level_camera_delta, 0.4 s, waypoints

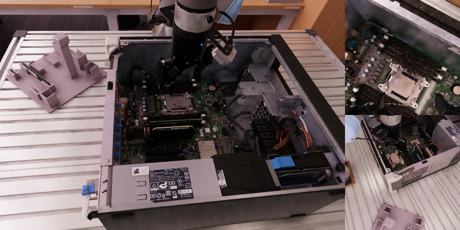R 56 413 422, 0 100 0, 83 0 56, 83. Camera 483, 5 79 62, 100 -7 0

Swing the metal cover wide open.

R498498498499549499499
